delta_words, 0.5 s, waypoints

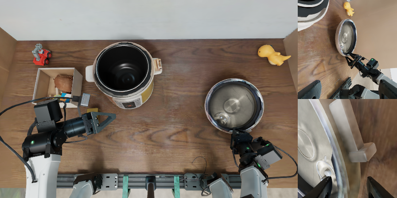R 396 801 64, 4 68 73, 8 73 -68, 38. L -137 566 98, 89 31 34, 38 -91 -17, 61. Camera 858, -1 96 27, 100 1 0

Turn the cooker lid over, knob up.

R left 1 down 5 away 1 tipnear 1 cw 1 tipleft 1 open 1 L right 0 open 1
